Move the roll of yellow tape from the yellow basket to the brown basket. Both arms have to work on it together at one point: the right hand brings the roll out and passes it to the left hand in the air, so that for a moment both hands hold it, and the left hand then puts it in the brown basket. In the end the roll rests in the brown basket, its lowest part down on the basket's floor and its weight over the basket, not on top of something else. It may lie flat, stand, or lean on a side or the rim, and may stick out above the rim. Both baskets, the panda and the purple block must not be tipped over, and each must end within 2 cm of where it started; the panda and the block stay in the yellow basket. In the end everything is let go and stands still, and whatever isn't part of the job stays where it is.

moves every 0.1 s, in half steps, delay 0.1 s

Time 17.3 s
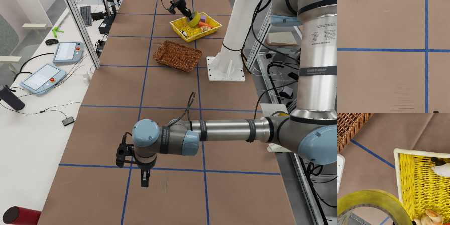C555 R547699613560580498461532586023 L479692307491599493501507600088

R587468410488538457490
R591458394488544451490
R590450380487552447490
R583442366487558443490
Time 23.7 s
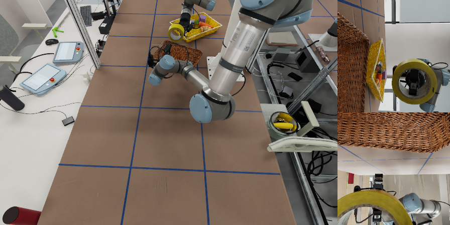C555 R526690547485517403599500485023 L507698519530505595500400506088

L538516637510472501500
L531514606506476501500
L525512574504482502500
L516508547502490500500
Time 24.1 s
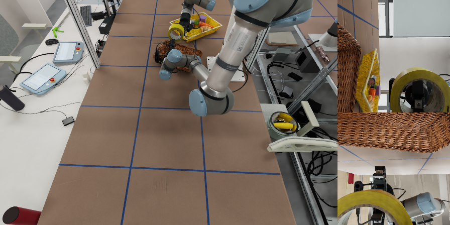C555 R526690547485517403599500485023 L512700536518500598500400500088

L510504527
L505502516
L503500508
L501500506
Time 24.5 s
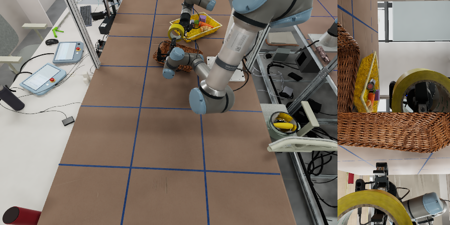C555 R526690547485517403599500485023 L513700541515500599500400500088

hold
hold
hold
hold
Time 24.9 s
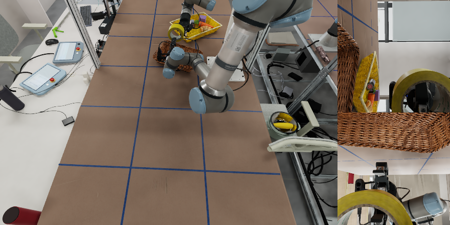C555 R526690547485517403599500485023 L513700541515500599500400500088

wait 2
L501500508500500500460
L501500516500500500460
L502500524500498500460
L505502530
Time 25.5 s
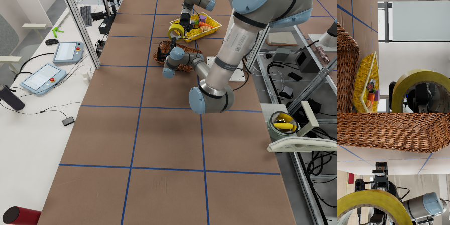C555 R526690547485517403599500485023 L513700542515500599500400500082

L505502530500498500463
L505502530498500502477
L504502528498500502491
L502500524500500500491
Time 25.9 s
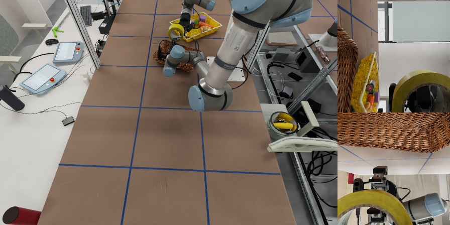C555 R526690547485517403599500485023 L514701546514500599500400500045

L504500522
L502500520
L502500518
L501500516
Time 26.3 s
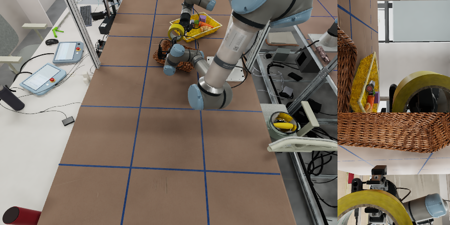C555 R526690547485517403599500485023 L514701548514500599500400500039

L501500516
L501502514
L501502512
L503502510
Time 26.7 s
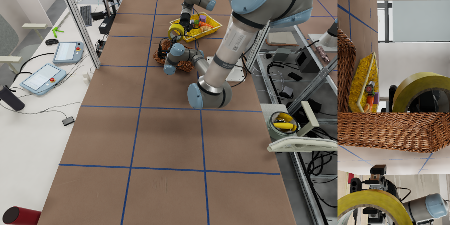C555 R526690547485517403599500485023 L514701550514500599500400500039

L503500510
L503500510
L501500510
L501500510
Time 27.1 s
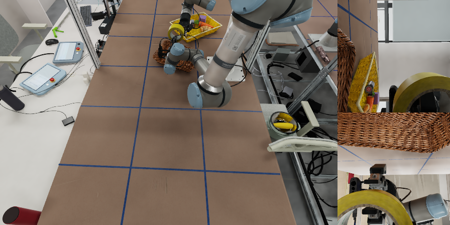C555 R526690547485517403599500485023 L515701551514500599500400500039

L501500508
L501500508
L501500508
L501500508
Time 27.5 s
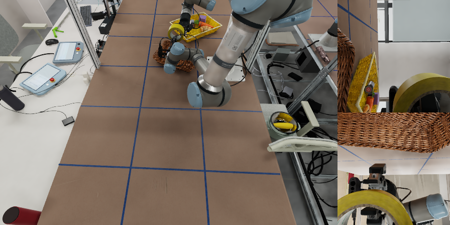C555 R526690547485517403599500485023 L515701552514500599500400500039

L501502508
L501502508498500502461
L501500506498500502461
L500500504498500502461
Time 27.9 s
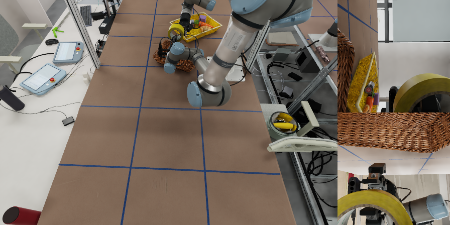C555 R526690547485517403599500485023 L515701553514500599500400500039

hold
L502500502500500500472
L502500500500500500477
L502500500500500500477
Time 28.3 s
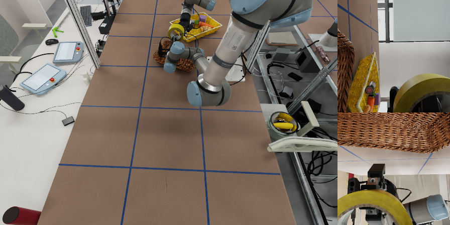C555 R526690547485518403599500485023 L515701553514501599501400501023

R500500500500500500520 L500500500500500500477
R500500500500500500520
R500500502500500500520
R500500504500500500520
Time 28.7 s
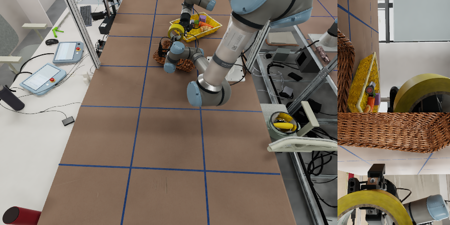C555 R526690547485518403599500485023 L515701553514501599501400501023

R501500516500500500519 L499500488
R502500528 L496498476
R505500538 L495498466
R504500544 L493504462490498501490
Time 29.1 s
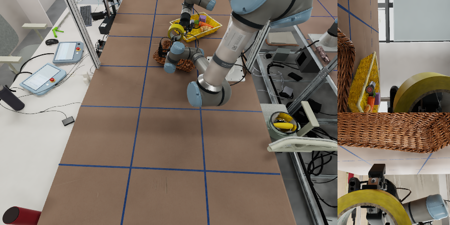C555 R526690548485517403599500485043 L515701553515501599500400501022

R506500548 L493510462478498502490
R506500550 L493518464468498503490
R506500550 L495524468462498503490
R506500550 L495526470458498504490
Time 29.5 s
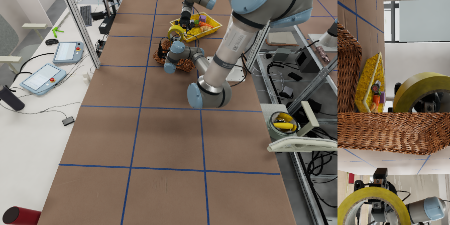C555 R527690553485517403599500485043 L515702548514508599501400508022

R504500550 L498524474458498504490
R505500552 L498526476456498504490
R505500552 L500526478456498506490
R506500552 L500528480456498506490
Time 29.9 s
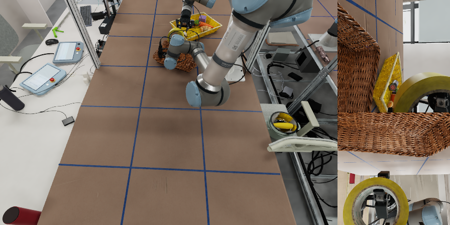C555 R528690559485517403599500485043 L514706545513526596502403526022

R502500550502500500506 L502532478450496506490
R496500549502500500506 L504536478446496507490
R495500537502500500506 L502528482456498504490
R491500537500500500513 L504530482452498504490
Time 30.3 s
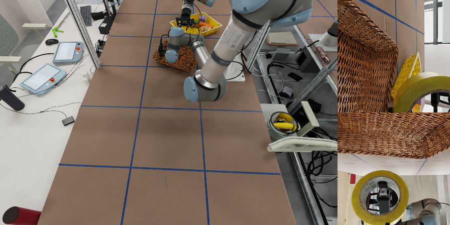C555 R528690565485518403599500485044 L515710543511545589504411545022

R489500537500500500509 L506536481450498504490
R491500531500500500507 L505528486460498503490
R489502533500500500514 L505532486454498504490
R489504535502500500510 L505536484452498504490
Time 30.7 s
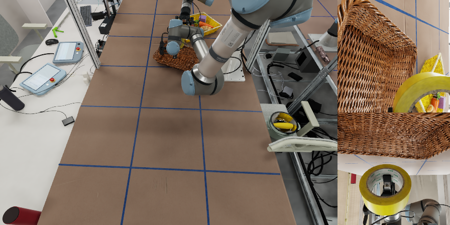C555 R528689569486517403599500485054 L515714541509561579505421561022

R491504531502500500507 L503530488460498503490
R489504533502500500513 L505534488454498504490
R487504537500500500509 L505536488450498504490
R489502531500500500506 L503530490458498504490
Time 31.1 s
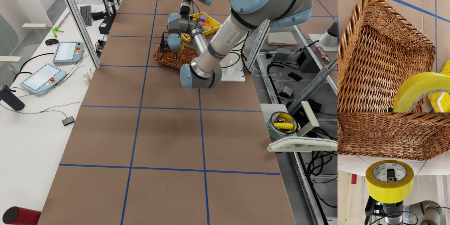C555 R526689572486518403599500486063 L516718539507575566505434575022

R489502535500500500513 L503534490454498504490
R489502537500500500509 L503536490452498504490
R491502531502502500507 L503530492460498503490
R489504533502502500514 L503534492454498506490
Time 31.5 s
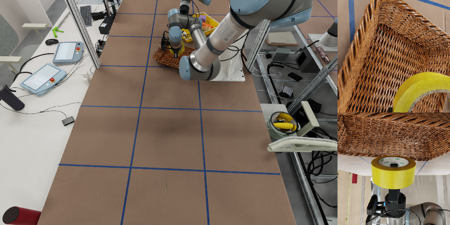C555 R525689576486517403599500486070 L516723537506586550505449586022

R487504537502502500510 L503536492450498506490
R489504531500500498507 L501530492460498505490
R489502535500500498513 L501532492454498504490
R489502537500500498508 L501536492452498504490
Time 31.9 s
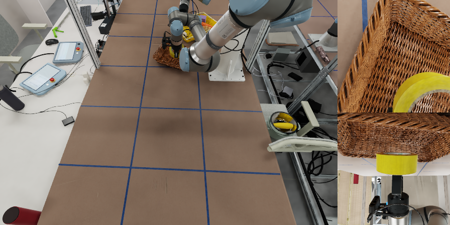C555 R524689580486518403599500485081 L517727536503594533505466594022

R491502531500500500505 L499528494460498503490
R489502533502500500505 L500532496454498504490
R489504535 L500534496450498504490
R491504531 L500528496458498504490
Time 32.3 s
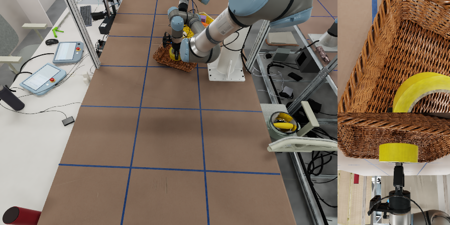C555 R523689583486517403599500486088 L517731536501599516505484599022

R489504535 L500526498470498503490
R487502537 L502522498482498502490
R486502541 L500520498492500501490
R486502545 L500518500
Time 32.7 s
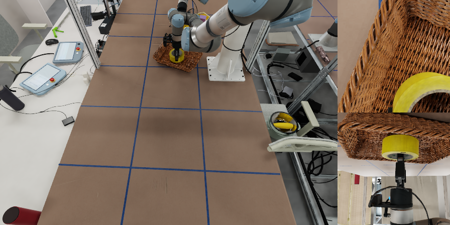C555 R522689587486518403599500486088 L517735535500600501504499600022

R486502547 L500514502
R486504549 L500510502
R486504547 L498506502500500500520
R486504543 L498502502500500500520
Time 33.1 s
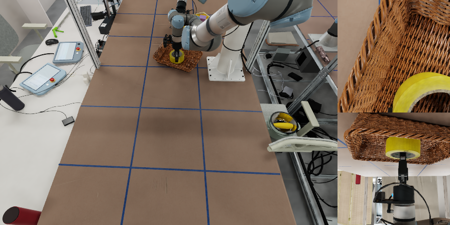C555 R520689592486518403599500486088 L517737535500600500504500600022

R489502537 L498498502500500500520
R491502531 L498496502500500500520
R494492527 L498478502500500500518
R496480524 L500460500
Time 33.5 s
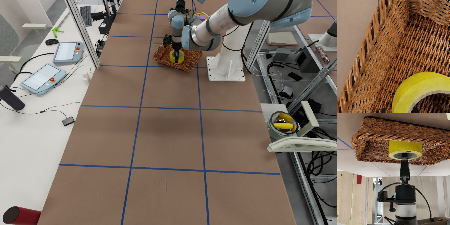C555 R519689596486518403599500486088 L517737535500600500504500600041

R498458528 L500422500
R501436532 L498390498
R503420536 L499368492498500500540
R505410538 L499354490498498500540
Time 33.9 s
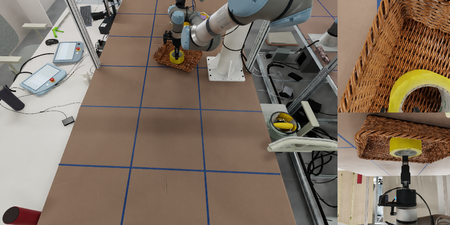C555 R519685599486518403599500486088 L517729536500600501504499600042

R505430530 L499386490498498500540
R504452522 L499422490498498500540
R501472514 L499456490500500500535
R501488508 L499480492500500500520
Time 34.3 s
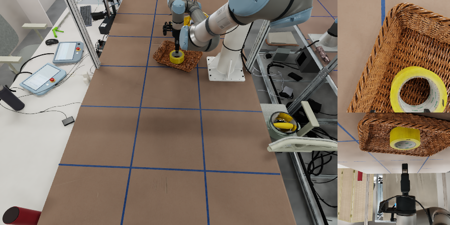C555 R519676603486518403599500486088 L517714536500600500504500600074

R499494506 L497492492500500500507
R498498504 L497500492500500500506
L497502492
L499504494
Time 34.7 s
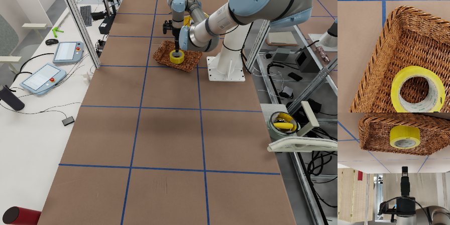C555 R519675603486518403599500486088 L517712536500600501504499600088

L500504498
hold
hold
hold
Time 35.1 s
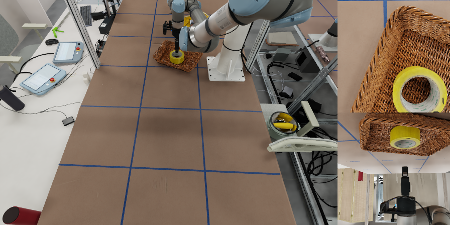C555 R519675604486518403599500486088 L517712535500600501504499600088

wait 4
L500496502
L502496502
L500496502
hold
hold
hold
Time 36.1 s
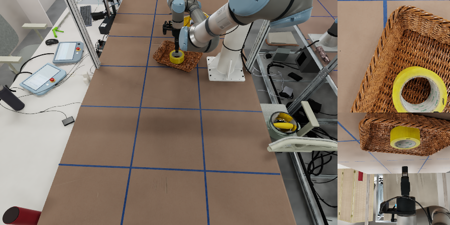C555 R519675604486518403599500486088 L517712535500600501504499600088

hold
hold
hold
hold
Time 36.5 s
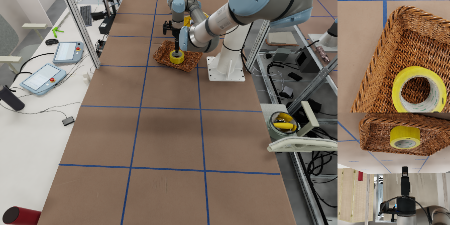C555 R519675604486518403599500486088 L517712535500600501504499600088

hold
hold
hold
hold
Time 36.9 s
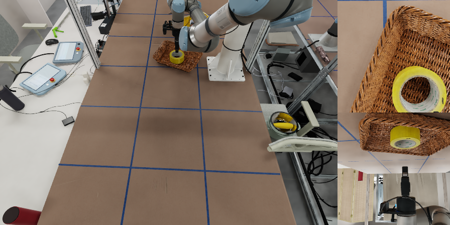C555 R519675604486518403599500486088 L517712535500600501504499600088

done
